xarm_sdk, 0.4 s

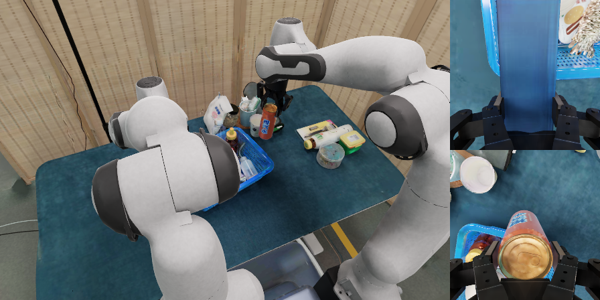R 585 -165 269, -4 6 -100, -86 -52 0, 53. L 552 238 190, 0 0 -100, -97 -23 0, 44. Camera -138 252 1035, 60 -20 -77, -32 -95 0
right.set_servo_cartesian([584.7, -165.3, 269.3, 179.9, 4.2, -58.9])
right.set_gripper_position(532)
left.set_servo_cartesian([551.5, 238.2, 190.2, 179.9, 0.1, -76.9])
left.set_gripper_position(439)

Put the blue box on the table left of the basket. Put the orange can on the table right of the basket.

right.set_servo_cartesian([573.9, -181.0, 243.9, 180.0, 0.0, -59.2])
right.set_gripper_position(530)
left.set_servo_cartesian([575.2, 298.1, 189.1, 179.7, 0.0, -77.2])
left.set_gripper_position(250)
